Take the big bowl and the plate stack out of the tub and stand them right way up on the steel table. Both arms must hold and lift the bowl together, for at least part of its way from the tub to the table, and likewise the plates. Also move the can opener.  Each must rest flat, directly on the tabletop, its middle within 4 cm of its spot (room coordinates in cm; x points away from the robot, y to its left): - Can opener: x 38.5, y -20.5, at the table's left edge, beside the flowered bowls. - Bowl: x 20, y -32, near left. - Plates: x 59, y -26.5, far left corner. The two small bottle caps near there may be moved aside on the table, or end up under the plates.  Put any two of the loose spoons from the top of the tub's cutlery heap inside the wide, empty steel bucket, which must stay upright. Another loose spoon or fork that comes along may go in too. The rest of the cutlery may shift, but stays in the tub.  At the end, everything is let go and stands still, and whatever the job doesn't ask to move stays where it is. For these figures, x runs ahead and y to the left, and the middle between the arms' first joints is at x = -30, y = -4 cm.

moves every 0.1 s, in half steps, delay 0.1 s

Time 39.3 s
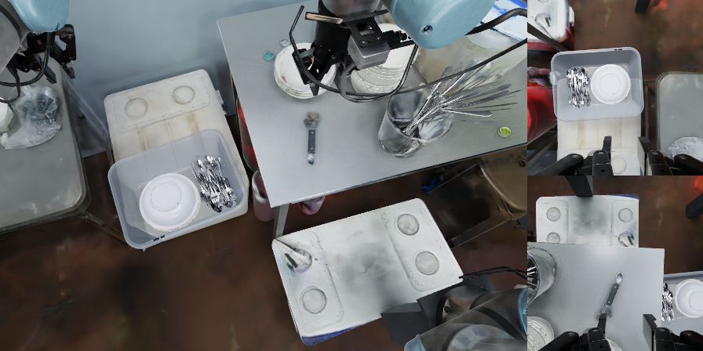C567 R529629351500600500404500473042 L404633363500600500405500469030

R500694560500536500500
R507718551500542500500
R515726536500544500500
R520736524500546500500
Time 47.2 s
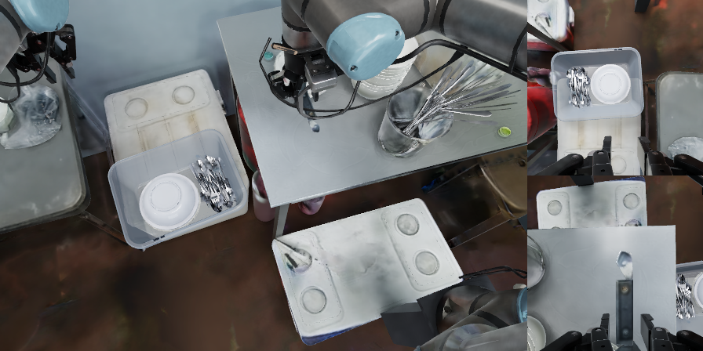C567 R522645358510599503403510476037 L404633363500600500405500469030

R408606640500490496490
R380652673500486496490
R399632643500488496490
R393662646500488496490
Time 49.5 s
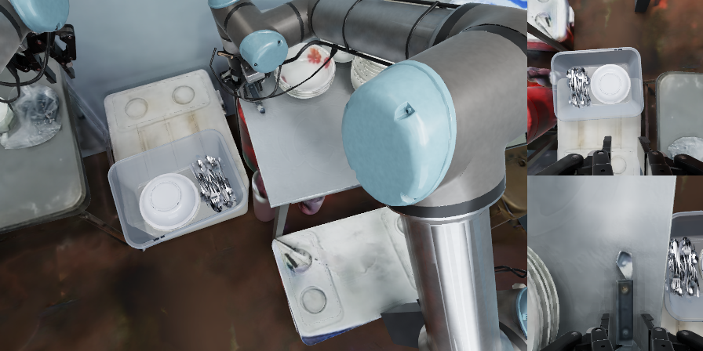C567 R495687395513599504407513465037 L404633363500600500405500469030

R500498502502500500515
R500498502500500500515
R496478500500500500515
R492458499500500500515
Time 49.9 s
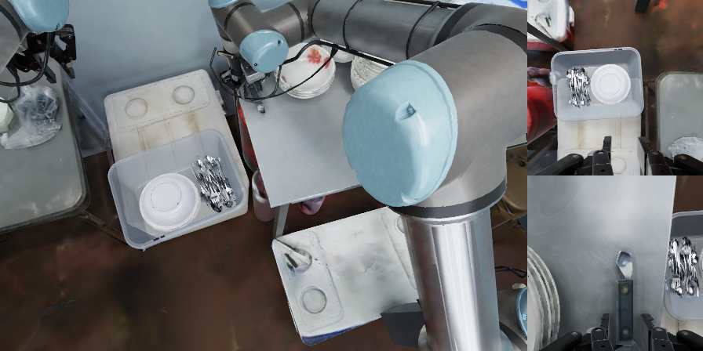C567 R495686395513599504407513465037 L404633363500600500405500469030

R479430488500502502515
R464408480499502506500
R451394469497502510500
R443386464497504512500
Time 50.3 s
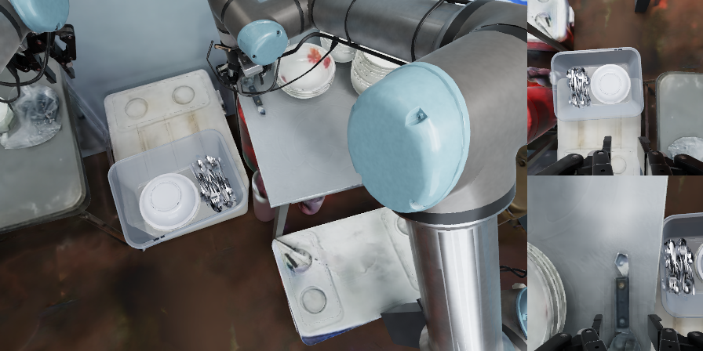C567 R492678394512599504407512466052 L404633363500600500405500469030

R442382460495504514500
R440380460494504516500
R453408469495502512500
R466436479497502508500
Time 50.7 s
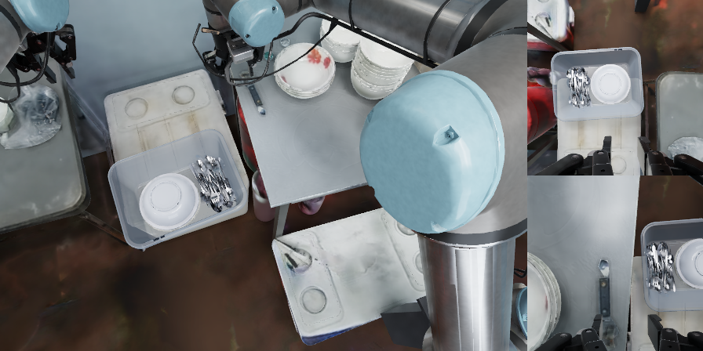C567 R486664390506600502406506467052 L404633363500600500405500469030

R479464486
R489480493
R492490495
R496494498
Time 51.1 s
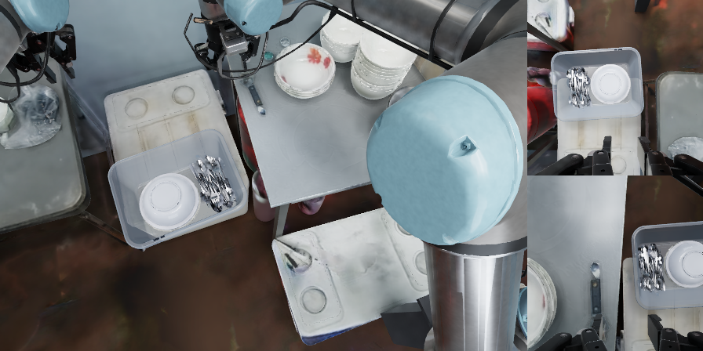C567 R484660388504600501405505468052 L404633363500600500405500469030

R496498498
hold
hold
hold
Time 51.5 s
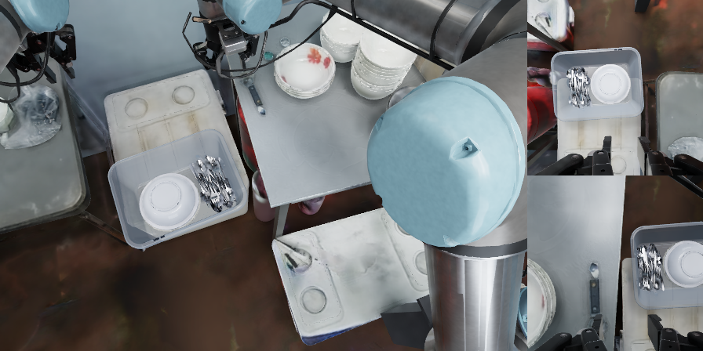C567 R483659388504600501405504468052 L404633363500600500405500469030

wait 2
R496506502500498500500
R478520500504494500500
R450542497508488503500
R416572492514480503500
R383602482518472504500
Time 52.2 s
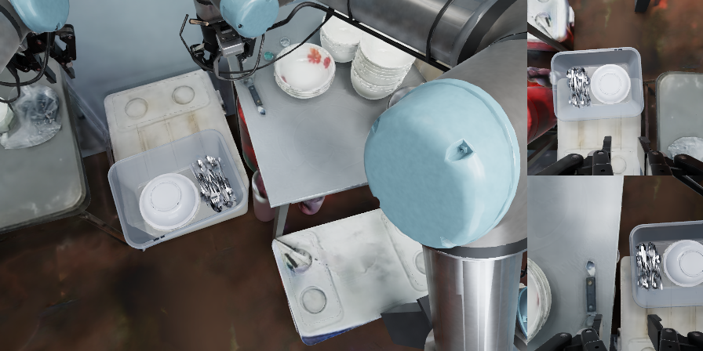C567 R479662388503600504406504465052 L404633363500600500405500469030

R352630469523464506500
R324654450527456507500
R304674428531450509500
R346640436525460507500
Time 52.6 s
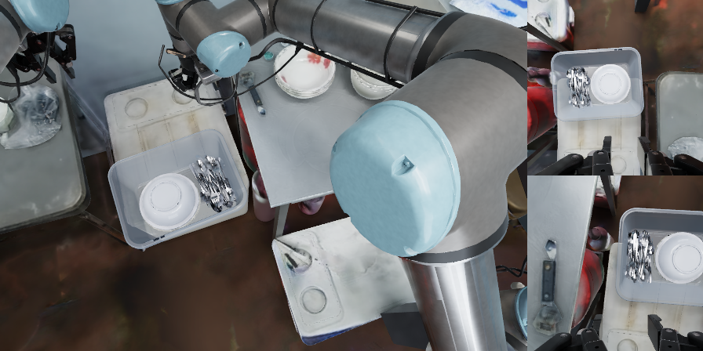C567 R460677384499599514413506451052 L404633363500600500405500469030

R337650417527458509500
R330658393529454511500
R366628410523464508500
R353644383527458511500
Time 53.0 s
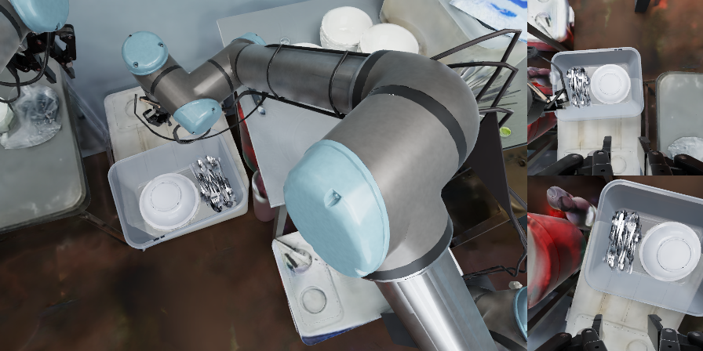C567 R440694374491596525423509437052 L404633363500600500405500469030

R352654357531454511500
R384626378525464509500
R378638351527460511500
R383644327529458513500
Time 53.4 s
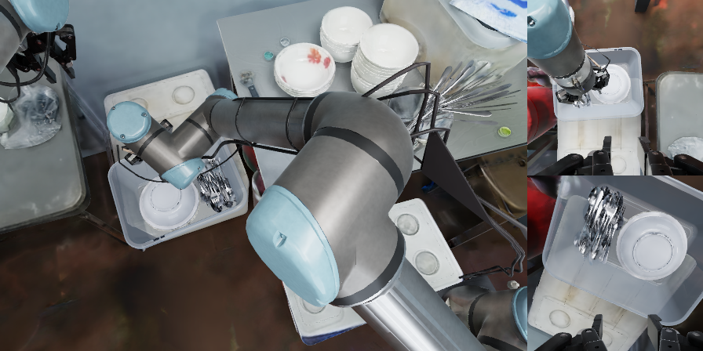C567 R423710359482592534434514426052 L404633363500600500405500469030

R412616359523466510500
R414624337525462513500
R423624321527462515500
R431628304529460515500
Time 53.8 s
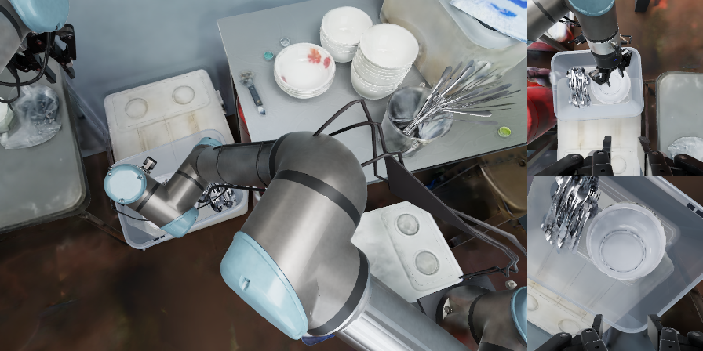C567 R411725340471587540445519418052 L404633363500600500405500469030

R442626295528460517500
R459616303527462515500
R475600325523468514500
R486580356517474512500
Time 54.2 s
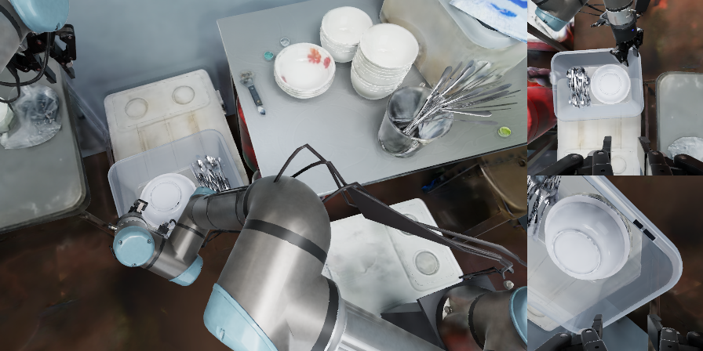C567 R404739316458580544458526413052 L404633363500600500405500469030

R495560393513480507500
R501540432508488505500
R504526460504492502500
R504516480
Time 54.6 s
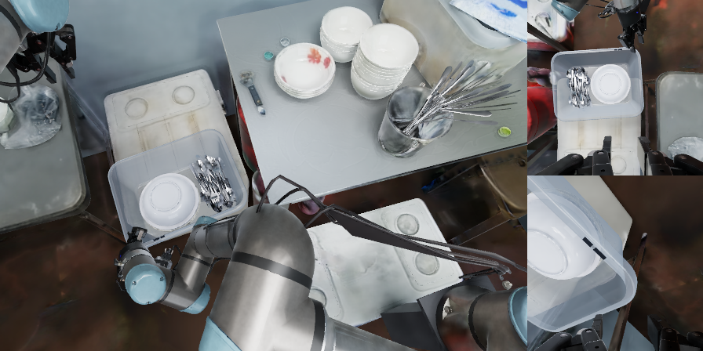C567 R403745304452576544464529411052 L404633363500600500405500469030

R505512490
R505510494
R504508496
R504506498
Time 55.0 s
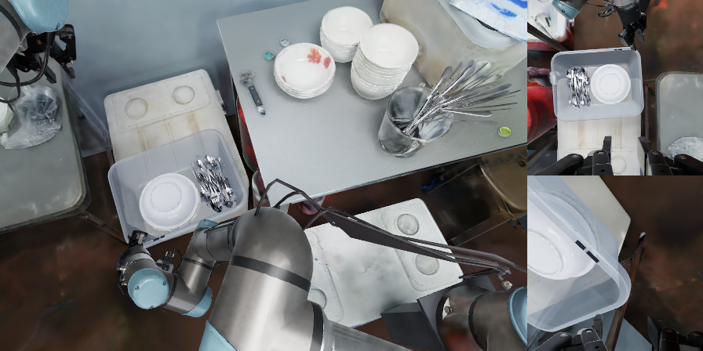C567 R403746303451575544464529411052 L404633363500600500405500469030

R502504498
hold
hold
hold
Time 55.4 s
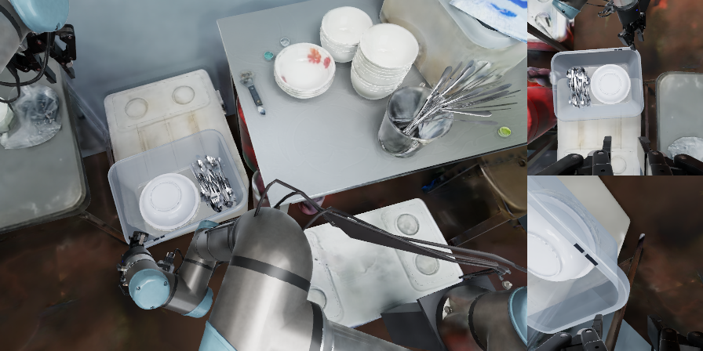C567 R403746303451576544465529411052 L404633363500600500405500469030

hold
L503514508
L513550529500506500500
L526608559502514502500
L545678589504524502500
L563748613506534503500
L553712592504530500500
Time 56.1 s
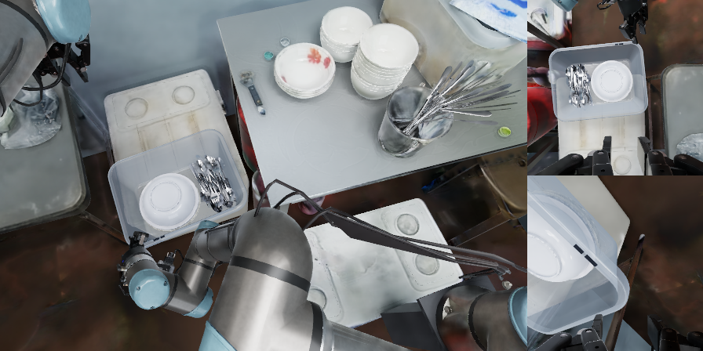C567 R403746303452576544465529411052 L407647371500600501403500475030

L563764593504536500500
L546700563504526500500
L558758566504534502500
L546700547504526502500
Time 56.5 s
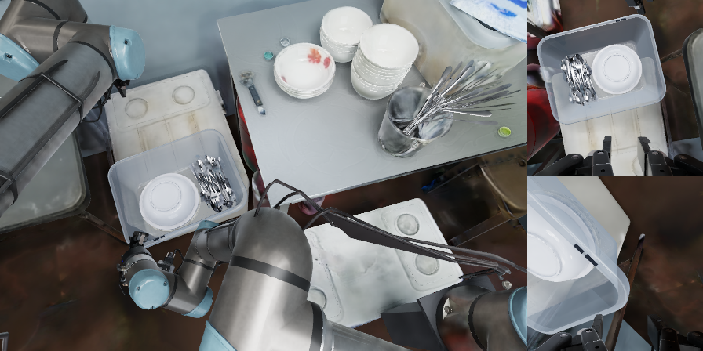C567 R403746303452576544464529411052 L414675381500600503401500488030

L556764542506534503500
L543706528504526502500
L554766520506532503500
L541706508504526502500
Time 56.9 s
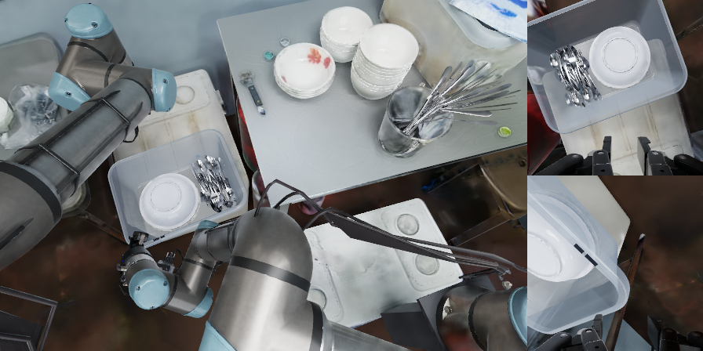C567 R403746303452576544464529411052 L420703386499600505400499500030

L549760497504532502500
L535698491504524502500
L540740478504530502500
L540762462504534502500
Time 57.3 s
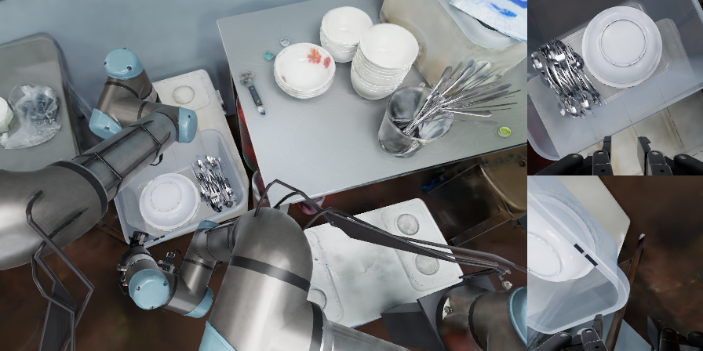C567 R403746303452576544464529411052 L425731386499600507401498512030

L532712463504528502500
L529714453504528502500
L523688452504524502500
L519654456502520500500
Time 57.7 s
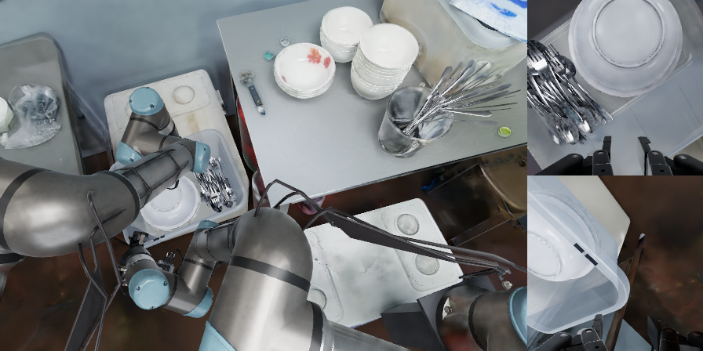C567 R403746303451576544464529411052 L429758382499600508403497524030

L513608467502514500500
L508566479502508500500
L505536488
L503518492
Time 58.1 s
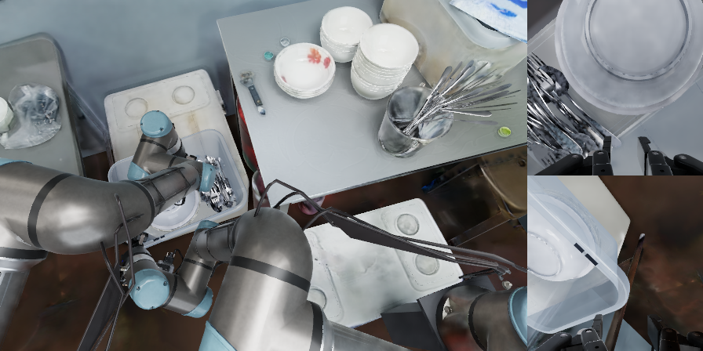C567 R403746303451576544464529411052 L430770378499600509404497529030

L503510494
L500506496
hold
hold
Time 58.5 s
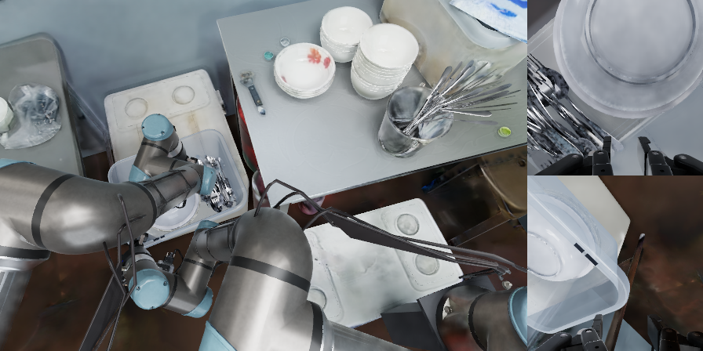C567 R403746303451576544464529411052 L431771377499600510404496529030

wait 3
R499512506 L500506502498500500500
R497522510 L498514500
R497530512 L498522500496500500500
R498538516 L498524502
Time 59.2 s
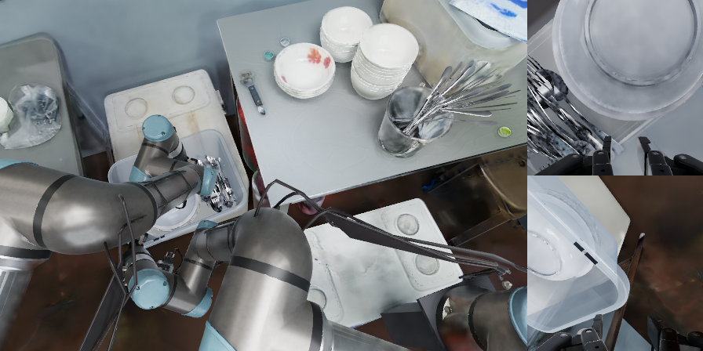C567 R403747303451575544465529411052 L431773377499600509405496530030

R498536516 L496526502496500500500
R498534516 L496524502
R499532514 L496522502496498500500
R499530512 L496520502
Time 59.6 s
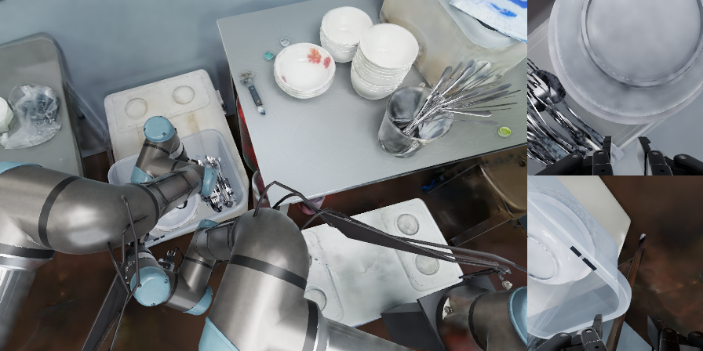C567 R402751305451576544465529411052 L430776377499600507405497530030

R499528512 L496518502
R499526510 L498516502496498498500
R499524510 L498514502
R499522508 L498512502
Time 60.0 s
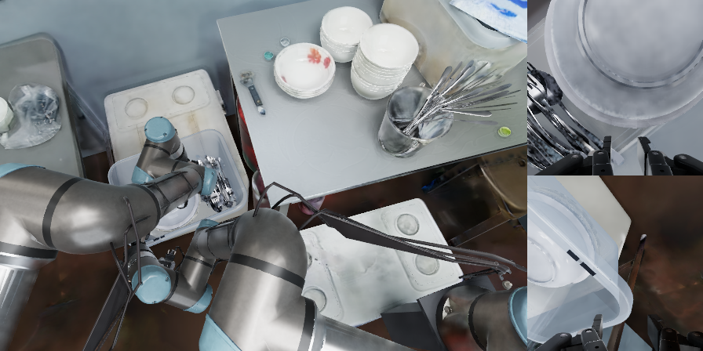C567 R402753306451575544465529411052 L430778377499600506404498529030

R501520508 L498512500
R501520508 L498510500
R501518506 L498510500
R501518506 L498510500
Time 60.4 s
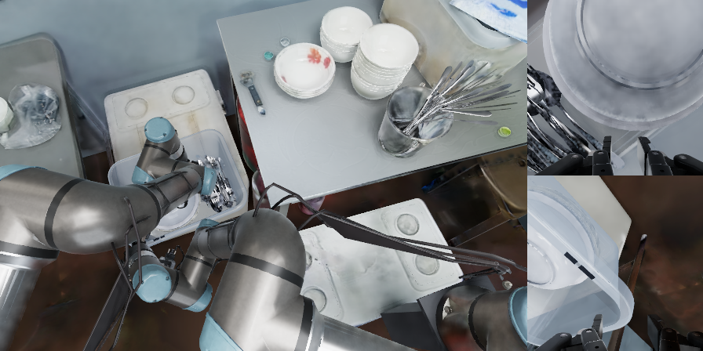C567 R401755307451575544464529411052 L430780377500600505404498529030

R501516506 L498510502
R501516506 L498508502
R502516504 L500508502
R502516504 L500506502
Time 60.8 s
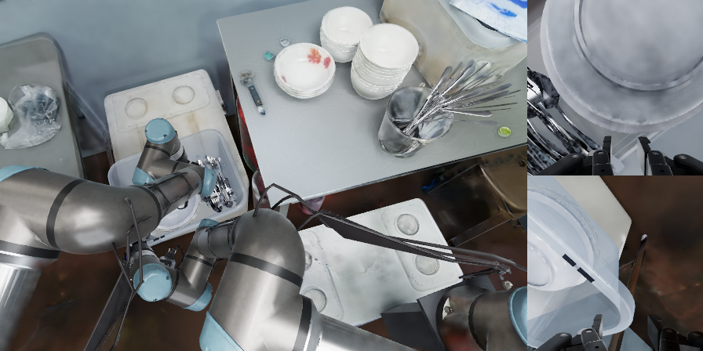C567 R401756308451575544464529411052 L430781377500600505404498529030

R502516504 L500506502
R502514504 L500506502
R502514504 L500506502
R502514504 L500506504
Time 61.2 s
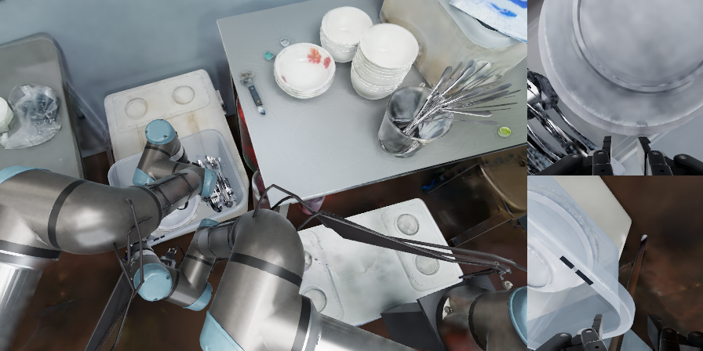C567 R401757308451575544464529411052 L430782376500600505404498529030

R502514504 L500506504
R504514504 L500506504
R503514506 L500506502
R504512504 L500506502
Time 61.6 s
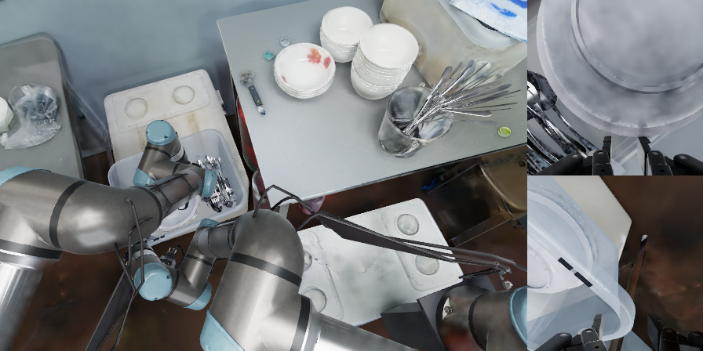C567 R401758308451575544464529411052 L430783376500600505404498529030

R504510504 L500504502
R502510502
R502508502
R502506502
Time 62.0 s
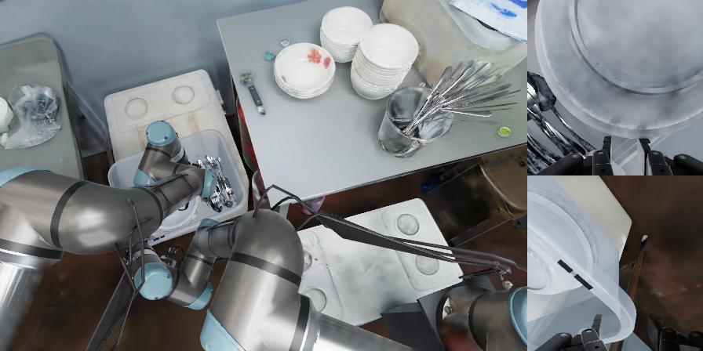C567 R401759308451575544464529411052 L430783376500600505404498529030

R502506502
hold
hold
hold
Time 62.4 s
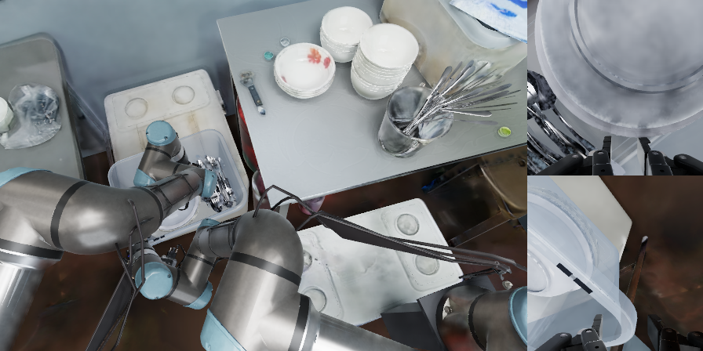C567 R401760309451576544464529411052 L430783377500600505404498529030

hold
hold
R500498498502500500460 L501500494498502502500
R500498498502500500460 L501500490494504501500
R500498498500500500460 L501500486492506501500
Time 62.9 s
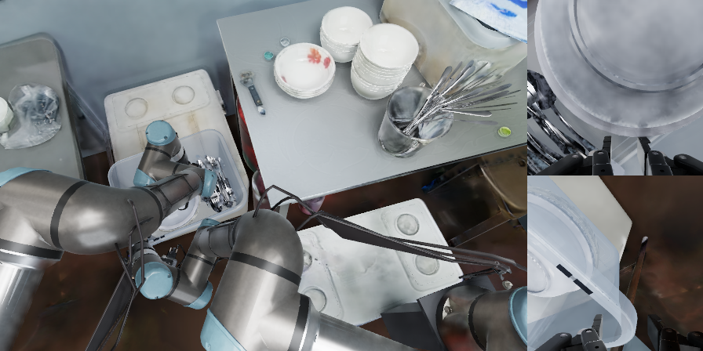C567 R401760309452576544464529411052 L430783377500600505404498529030

L501498488492506501500
R500498498500500500460 L503498488492506501500
R500498498500500500473 L503496490494506501500
R498500498500500500475 L503496490494506501500
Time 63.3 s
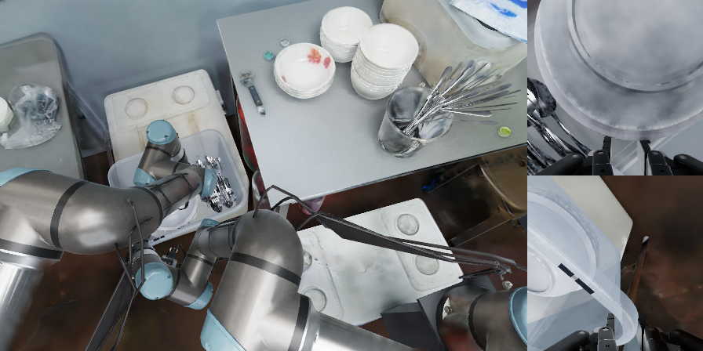C567 R401759309452575544464529411025 L430784375499600501405499531030

R498500498500500500475 L505496490494506501500
R498498500500500500475 L505496492496504502500
L505494494496504502500
L505494494496504502500
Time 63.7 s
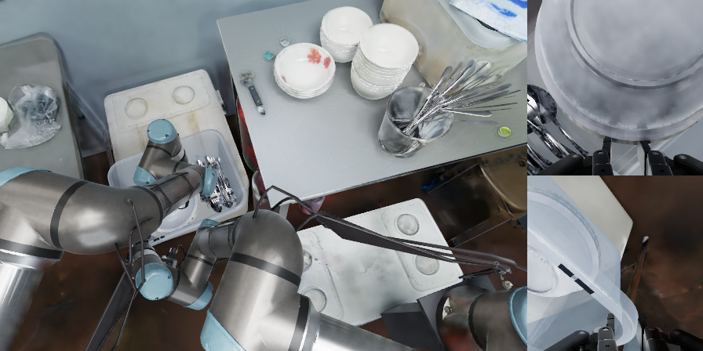C567 R401759309452575544464529411025 L430784373499600499406499533030

L505494494496504502500
L505494494496504502500
L503496494
L503496494496504502500
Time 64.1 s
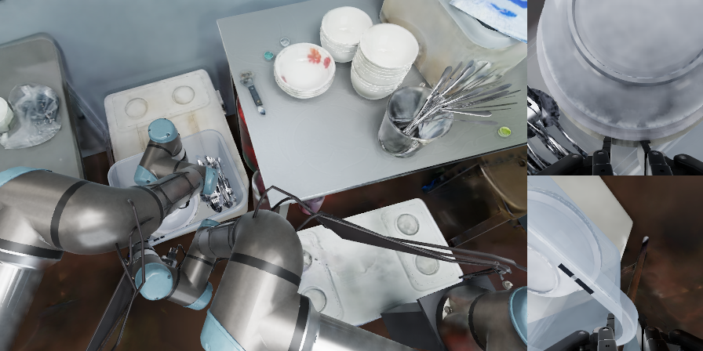C567 R401759309452575544464529411025 L430784372498600497406499534030

L503496494496504502500
L503496494494504501500
L503496494494504501500
L503496492494504501500
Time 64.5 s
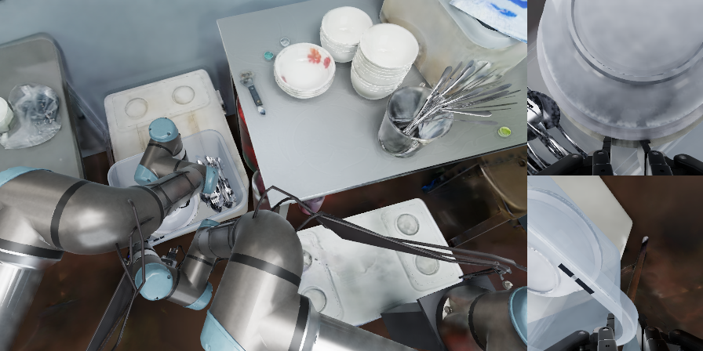C567 R401759308452575544464529411025 L430783372498600496407499536030

L503498490494504501500
L503498490
L503498492
L503500492
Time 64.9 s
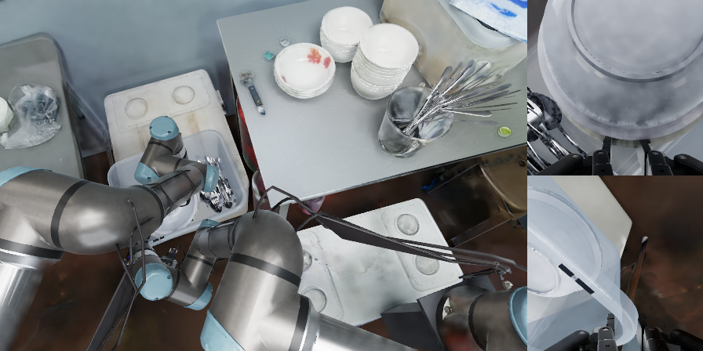C567 R401759308451576544465529411025 L430783372497600494407500537031

L503500494
L503500494
L503500494
L503500494
L503500494
L503500494
L501496494499498508500
L499492492501494514500
L495484491503490528500
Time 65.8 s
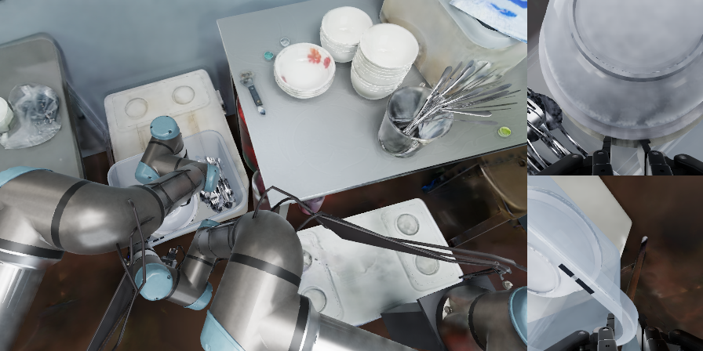C567 R401759308451576544465529411025 L430783372496600494407499536031

L495476491504486541500
L493470489507486553500
L491468489508486559500
L491466487508494563500
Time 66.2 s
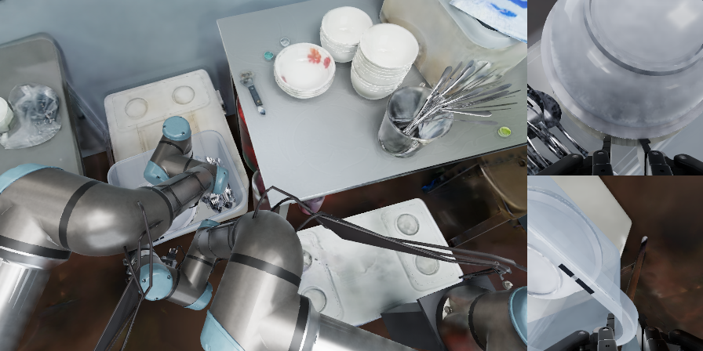C567 R401759308451576544465529411025 L430780371479598496407482531031

R502498504 L491466485508502565500
R502498504 L491466485502512559500
R502498504 L493466485497520552500
R502498504 L495466487484530535500
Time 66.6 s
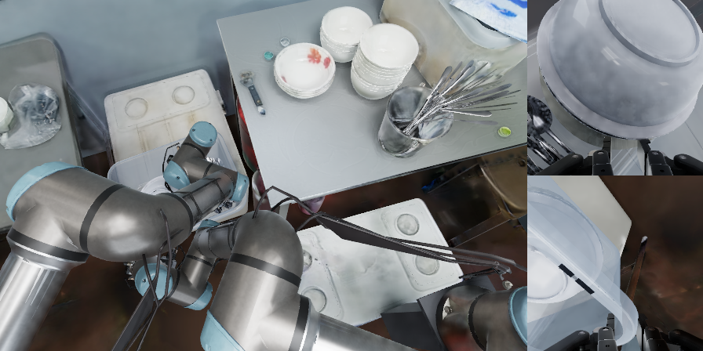C567 R401759308451576544465529411025 L428776370455589499415458531030

R502498504 L497468492474536520500
R502498504 L497468492463538504500
R502498504 L499466492458538494500
R502498504 L497464488453530483500
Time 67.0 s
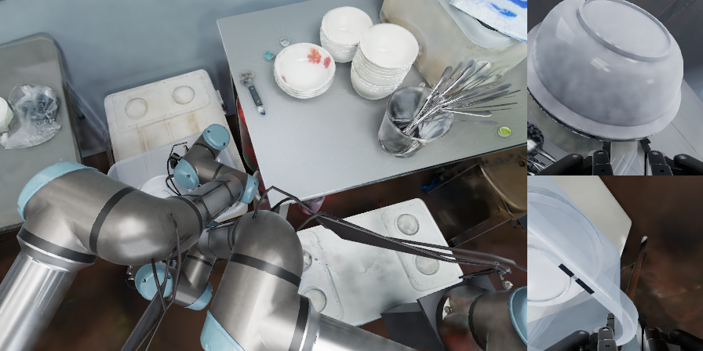C567 R401759308451576544465529411025 L428773368448585496424456548030

R502498504 L494464481450524475500
R502498504 L494472483460514478500
R502498504 L495478487472508483500
R502498504 L497486494483504490500
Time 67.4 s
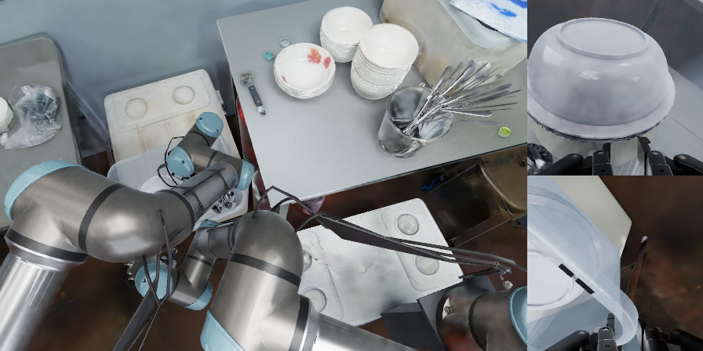C567 R401759308451576544465529411025 L427770366455588484426473561030

R502498504 L498490498492502495500
R502498504 L500492500
R502498504 L500494500
R502498504 L500496500
